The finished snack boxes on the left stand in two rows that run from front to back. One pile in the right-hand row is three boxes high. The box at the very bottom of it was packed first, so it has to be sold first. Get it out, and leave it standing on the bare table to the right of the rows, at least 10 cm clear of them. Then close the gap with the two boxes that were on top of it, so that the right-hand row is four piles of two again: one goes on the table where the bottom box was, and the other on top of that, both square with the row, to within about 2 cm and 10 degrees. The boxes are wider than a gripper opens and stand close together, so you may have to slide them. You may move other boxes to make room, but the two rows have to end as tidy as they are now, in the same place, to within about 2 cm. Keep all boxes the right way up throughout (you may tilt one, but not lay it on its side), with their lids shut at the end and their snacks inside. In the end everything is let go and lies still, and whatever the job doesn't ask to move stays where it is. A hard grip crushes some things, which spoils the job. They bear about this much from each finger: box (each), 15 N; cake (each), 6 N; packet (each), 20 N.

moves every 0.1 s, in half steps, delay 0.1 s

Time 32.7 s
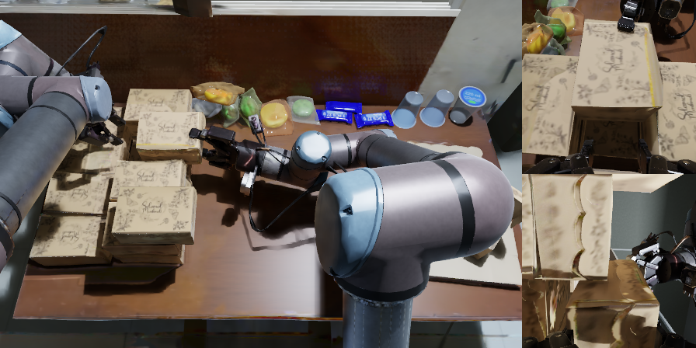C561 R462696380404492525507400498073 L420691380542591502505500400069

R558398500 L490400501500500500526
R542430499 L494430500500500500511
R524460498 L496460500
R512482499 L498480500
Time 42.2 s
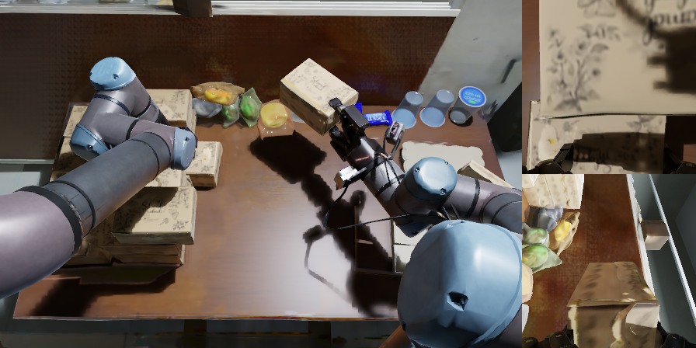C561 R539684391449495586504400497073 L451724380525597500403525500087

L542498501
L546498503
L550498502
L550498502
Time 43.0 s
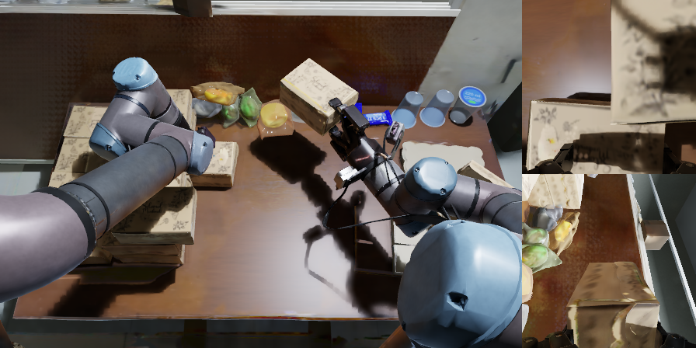C561 R539684391449495586504400497073 L461724380525597500403525500087

L542498501
L546498503
L548500503
L550500502
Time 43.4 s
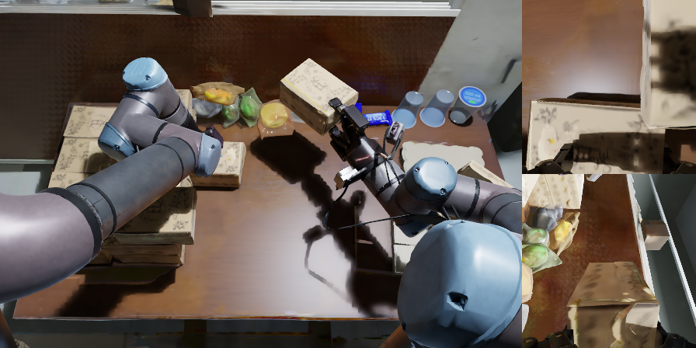C561 R539684391449495586504400497073 L466724380525597500403525500087

L550500502
L552498502
L540498501
L542498501
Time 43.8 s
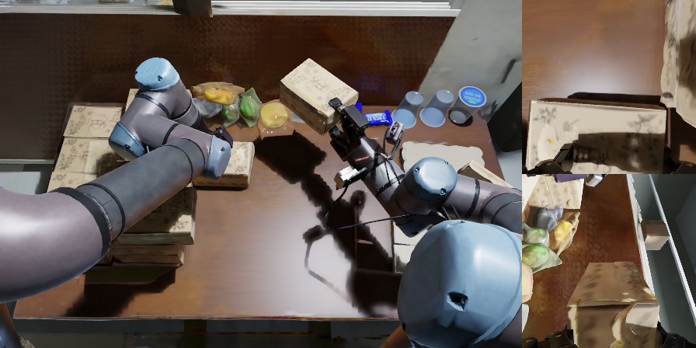C561 R539684391449495586504400497073 L472724380525597500403525500087

L542498501
L546498503
L548498503
L550498502
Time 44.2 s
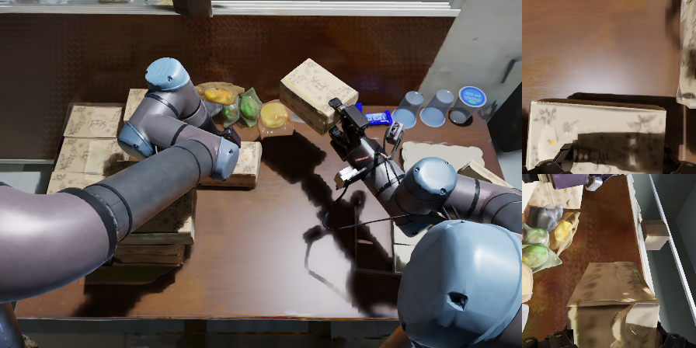C561 R539684391449495586504400497073 L476724380525597500403525500087

L552498502
L552498502
L542498501
L542498501
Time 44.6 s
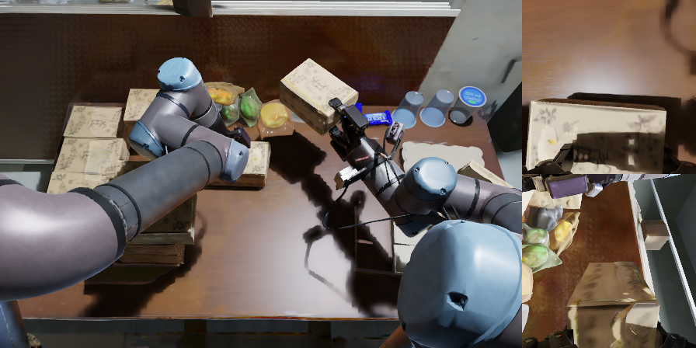C561 R539684391449495586504400497073 L482724380525597500403525500087

L542498501
L546498503
L548498503
L550500502
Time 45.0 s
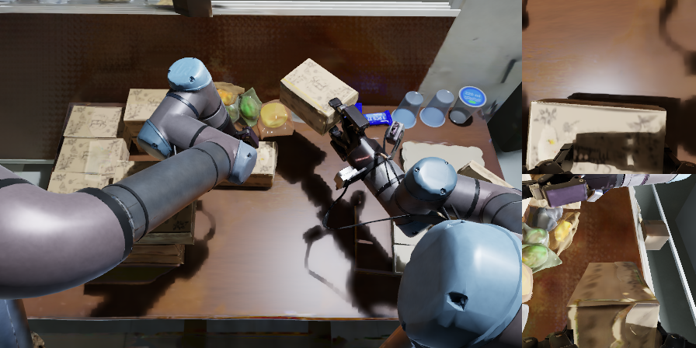C561 R539684391449495586504400497073 L487724380525597500403525500087

L552500502
L552500502
L542498501
L542498501
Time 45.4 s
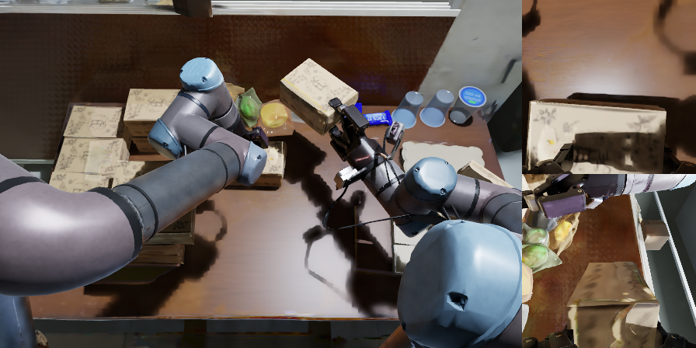C561 R539684391449495586504400497073 L493724380525597500403525500087

L542498501
L546498501
L548498501
L550498500
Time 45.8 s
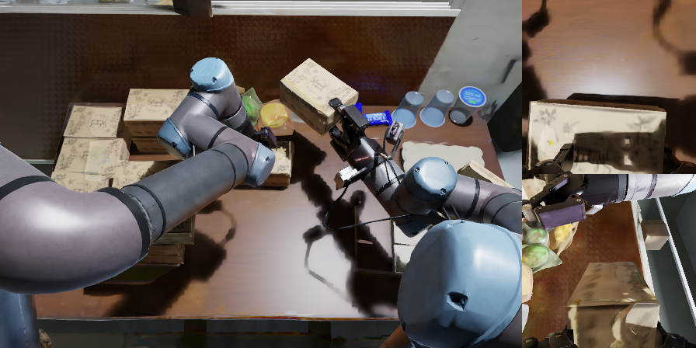C561 R539684391449495586504400497073 L498724380525597500403525500087

L552498500
L552498500
L540500501
L520488501
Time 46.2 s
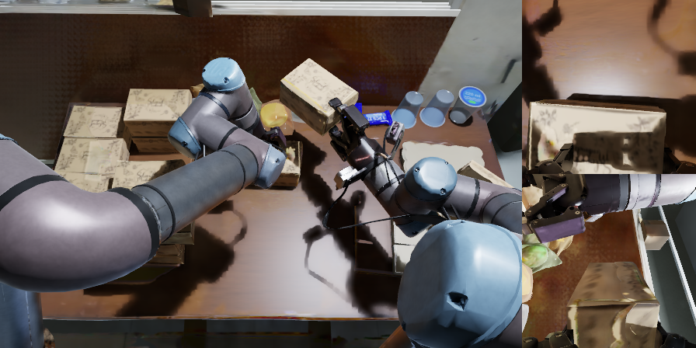C561 R539684391449495586504400497073 L504724380525597500403525500087

L502476502
L474442500
L450408502
L432380501
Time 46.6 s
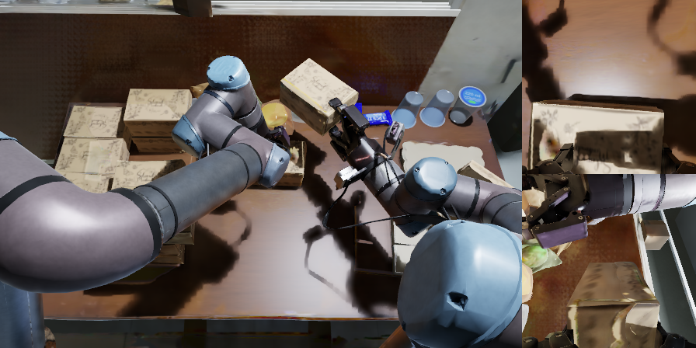C561 R539684391449495586504400497073 L503721380524597500403524500087

L420366502
L416358500
L412354500
L412352500
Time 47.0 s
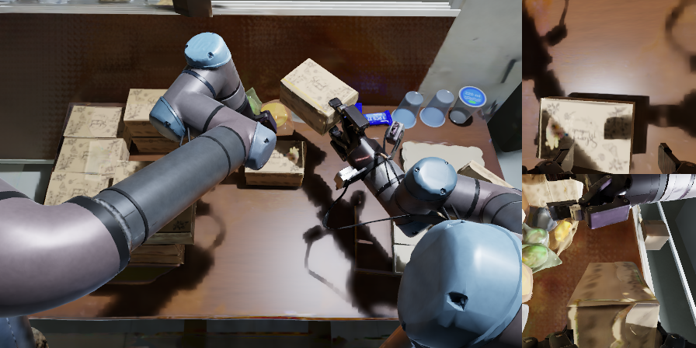C561 R539684391449495586504400497073 L493705380524597500403524500087

L410352499
L432386499
L454420499
L474452500
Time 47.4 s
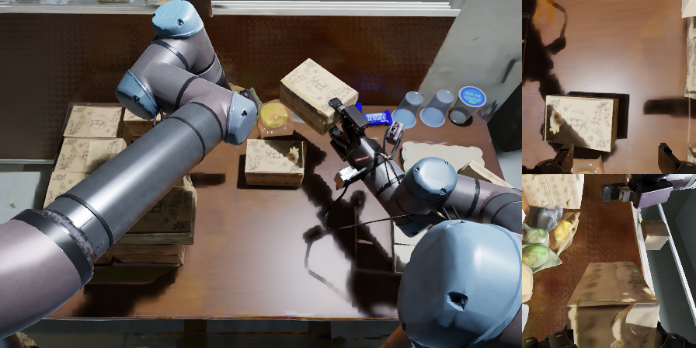C561 R539684391449495586504400497073 L484690380524597500403524500087

L488474499
L494484500
L498490500
L500494500
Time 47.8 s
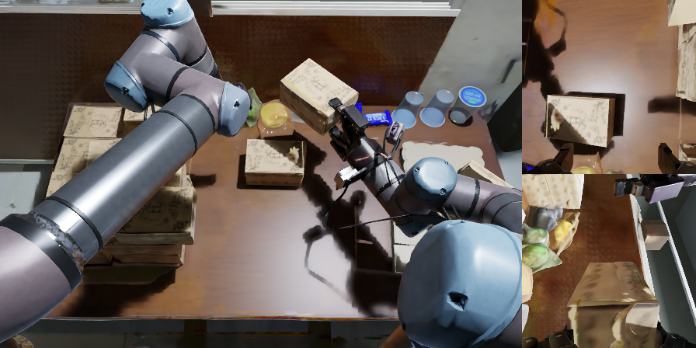C561 R539684391449495586504400497073 L482687380524597500403524500087

hold
hold
hold
hold
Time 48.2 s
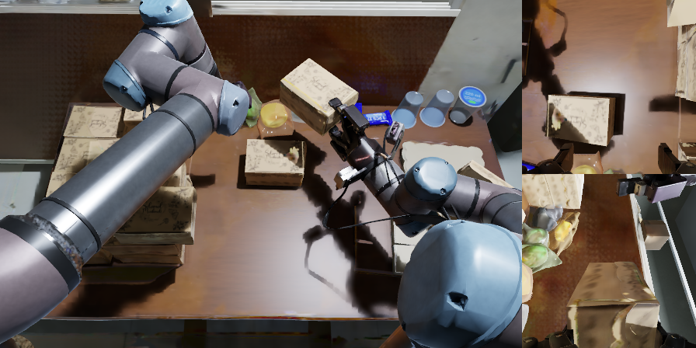C561 R539684391449495586504400497073 L482686380525597500403525500087

hold
L490500503498494500500
L459494511492478499500
L413484520484454495500
L358470528471426492500
L306460532461400489500
L260448530453376485500
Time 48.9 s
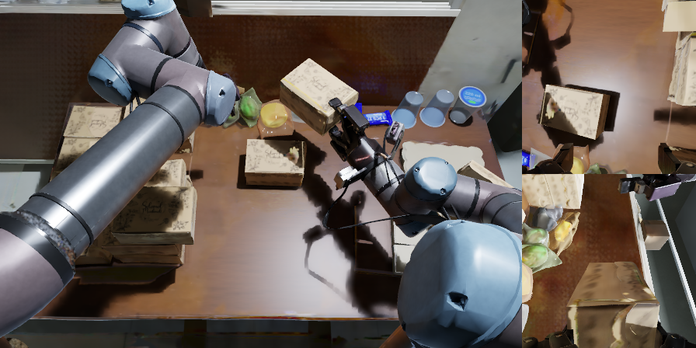C561 R539684391449495586504400497073 L471684383527596498406526478087

L303458520461398487500
L282450510457388485500
L269444499453380481500
L248434486448370478500
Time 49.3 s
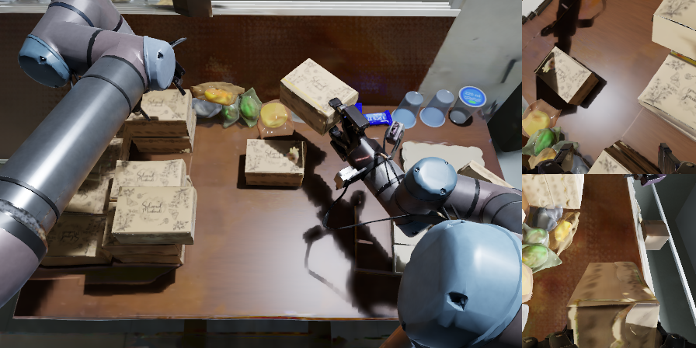C561 R539684391449495586504400497073 L444678385534594496429523433087

L298448485459396483500
L302446476459396481500
L317448469461404481500
L333450468463412483500
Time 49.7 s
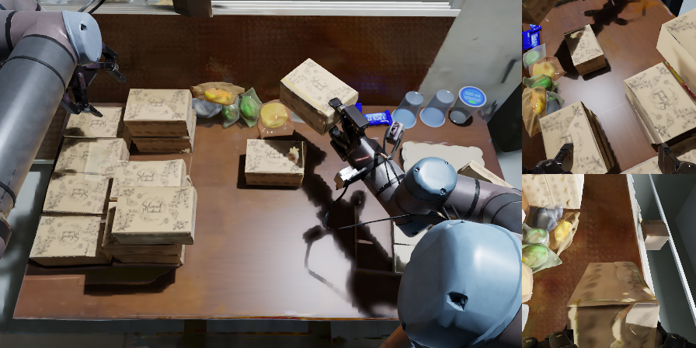C561 R539684391449495586504400497073 L419670384544590497469512406087

L365460470469428484500
L408472479479450489500
L445484486487470493500
L469492492494484496500
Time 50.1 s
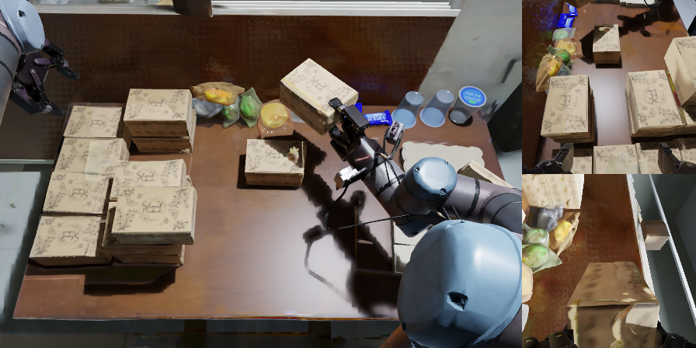C561 R539684391449495586504400497073 L404666380549587500497501400087

L486498497496492498500
L492500499
L496502498
hold
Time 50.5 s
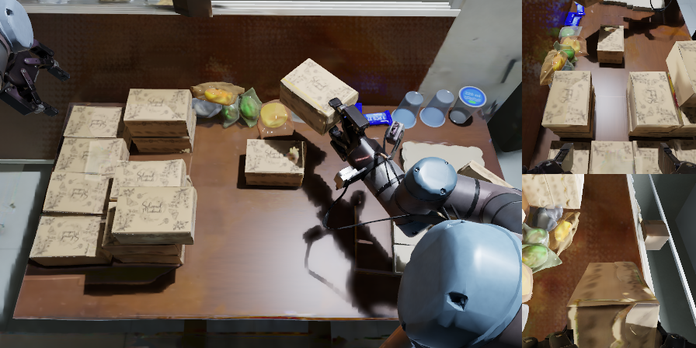C561 R539684391449495586504400497073 L402665380550587500500500400087

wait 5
R478498504500494500500
R415498514500476500500
R323496523500454500500
R219500522500428500500
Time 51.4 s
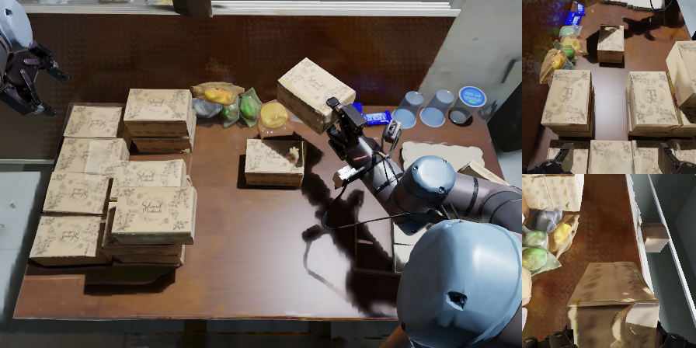C561 R534683392445495583504400497073 L401666380550587500501500400087

R251502516500438500500
R185508493500424500500
R260508487500442500500
R206514459500430500500
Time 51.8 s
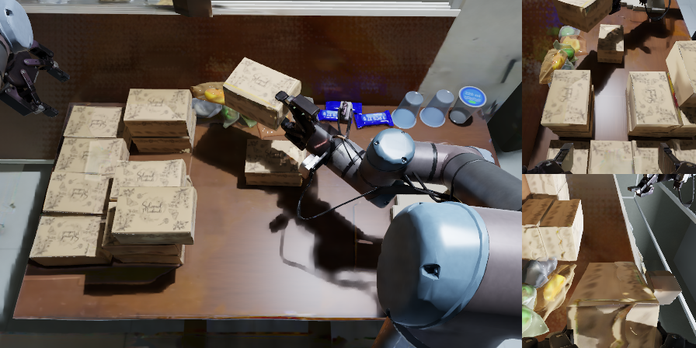C561 R500683393423495564505400498073 L402666380550587500500500400087

R277512462500448500500
R235518435500438500500
R299516444500454500500
R286520427500450500500
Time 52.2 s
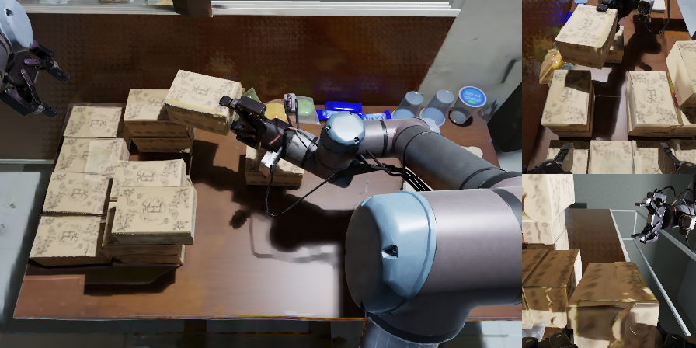C561 R471685388410495543505400499073 L402666380550587500500500400087

R319518431500458500500
R366514446498468500500
R413510464498480500500
R452508479498488500500
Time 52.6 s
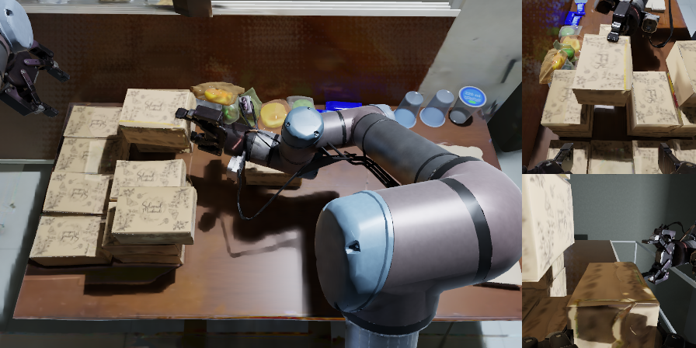C561 R451687381404495528505400500073 L402666380550587500500500400087

R477506490
R490504495
R494502498
hold
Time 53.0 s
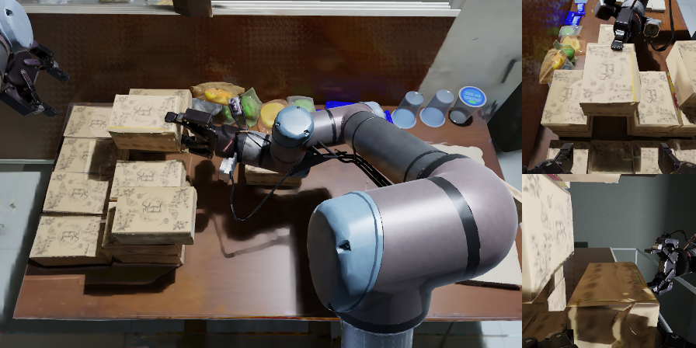C561 R448687380404495526505400501073 L402666380550587500500500400087

hold
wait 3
R502510498502498498500
R502520498504494496500
R502532498505494492500
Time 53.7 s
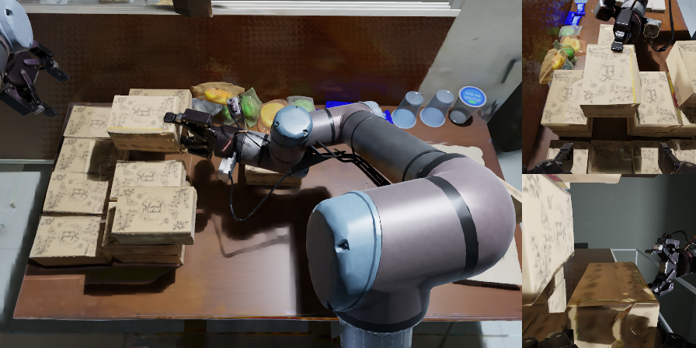C561 R448688379403495525505400501073 L402666380550587500500500400087

R500540498503496490500
R498546500503498488500
R496548500501500486500
R496550500501500486500
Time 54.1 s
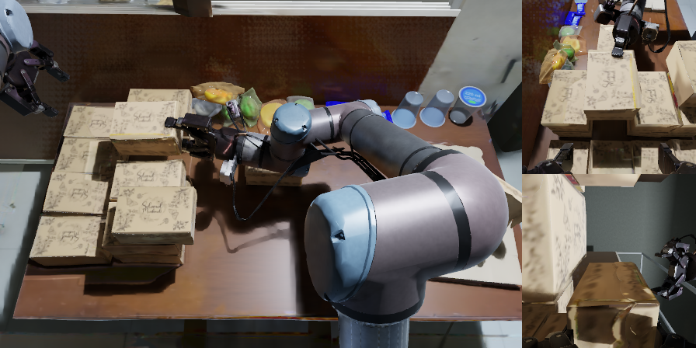C561 R448693379403499523500400499073 L402666380550587500500500400087

R494550498501500486500
R494548498501500486500
R494548498501500486500
R494548500501500486500
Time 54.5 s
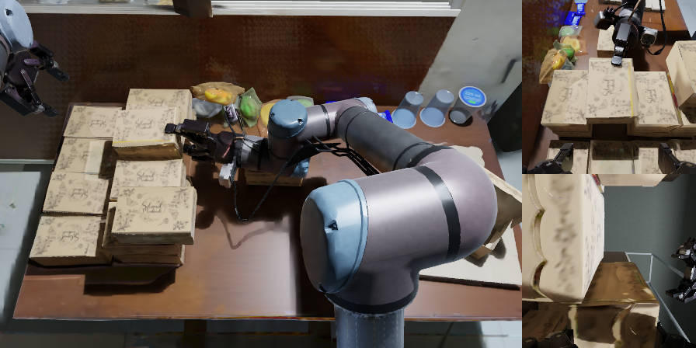C561 R447699379403506523494400499073 L402666380550587500500500400087

R494548500501500486500
R494550500501500486500
R494550500501500486500
R494550500501500486500
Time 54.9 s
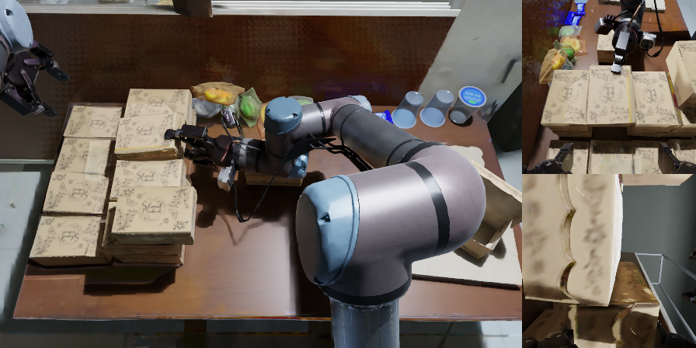C561 R446704379403511524489401499073 L402666380550587500500500400087

R494548500499500486500
R494548498499500486500
R494548498499500486500
R494550498501500486500
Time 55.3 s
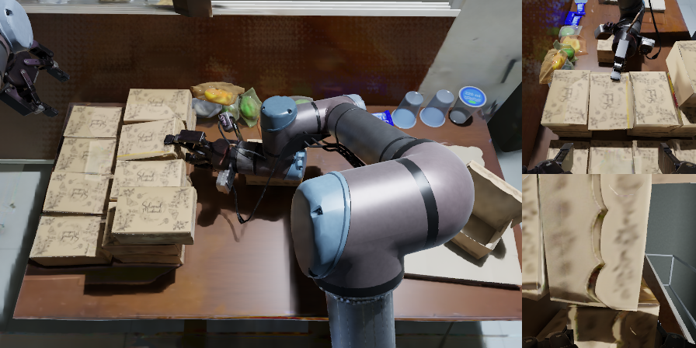C561 R446710379404516524483401499073 L402666380550587500500500400087

R494550498501500486500
R494550500501500484500
R492550501501500484500
R494548500501500486500
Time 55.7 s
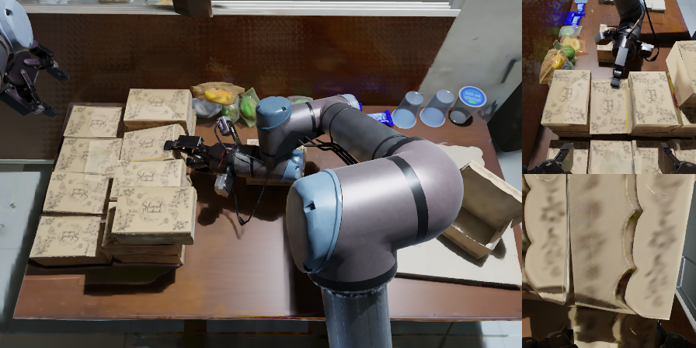C561 R445716379405522524477403499073 L402666380550587500500500400087

R494536500499500490515
R496524500500500494515
R498514500500500496515
R500506500500500498515
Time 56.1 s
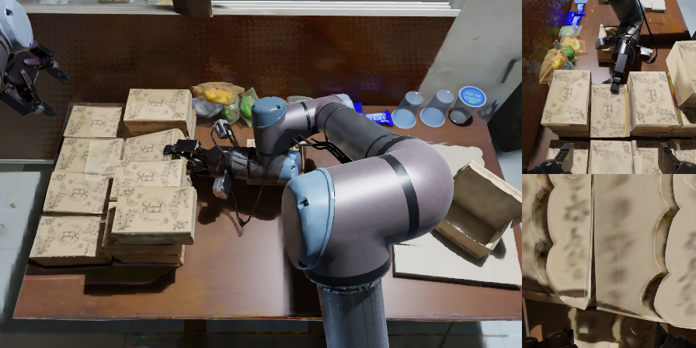C561 R444720379406526524473404499085 L402666380550587500500500400087

hold
hold
hold
hold
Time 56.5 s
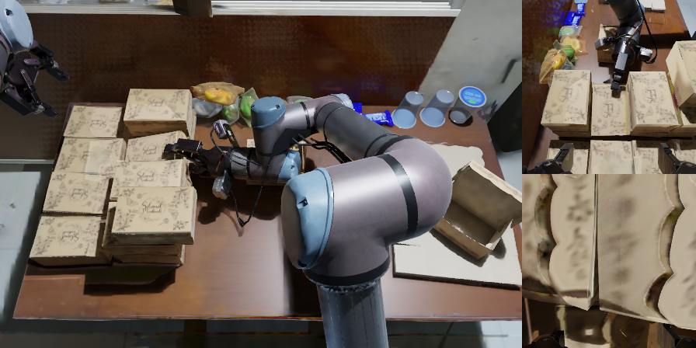C561 R444721379407527524472404499087 L402666380550587500500500400087

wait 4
R498510500499498492500
R496520500497498484500
R498530500498498472500
R498536500497498464500
R512528499498498470500
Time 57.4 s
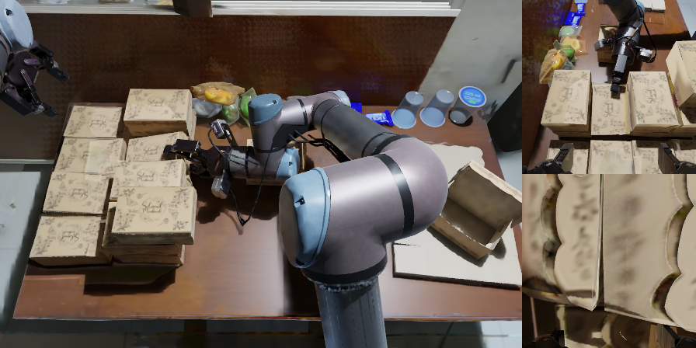C561 R444723379409534523465406500087 L402666380550587500500500400087

R524520498498498478500
R536510497499498486500
R544506499499500492500
R548502501
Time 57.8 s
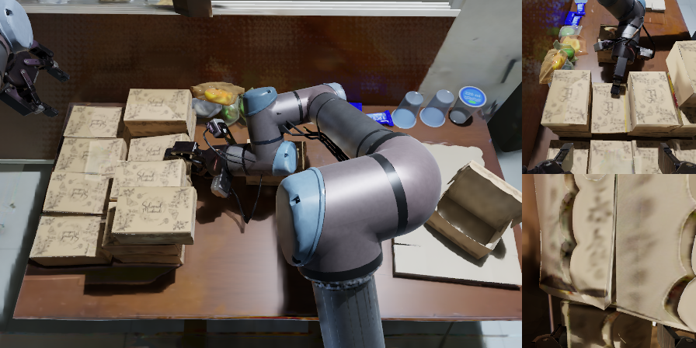C561 R447726379412542522457410500087 L402666380550587500500500400087

R550500500
R550496500
R544496501
R538470499500500502500
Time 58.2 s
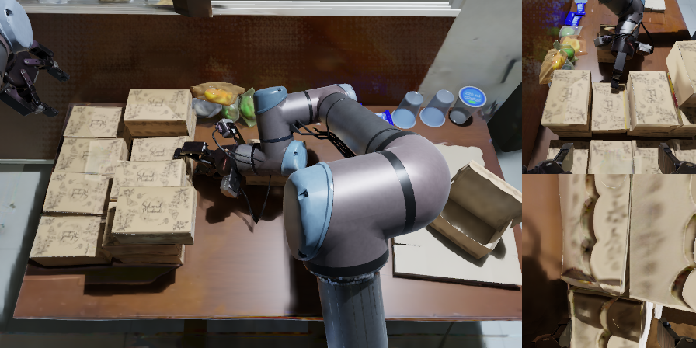C561 R453726379413543522456410500087 L402666380550587500500500400087

R532442500500500504500
R532402500501500516500
R534370500500500526500
R536348499501500536500
